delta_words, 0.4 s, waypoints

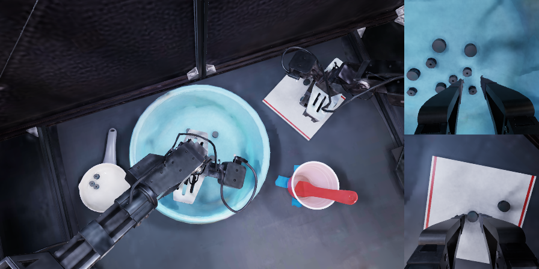R 266 733 244, -20 97 12, 53 1 85, 20. L -27 718 62, 0 100 0, -21 0 -98, 21. Camera 751, 0 98 20, 100 0 0

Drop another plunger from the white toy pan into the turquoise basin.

R right 2 up 6 tipaway 0 close 13 L left 40 up 70 near 10 cw 5 open 1
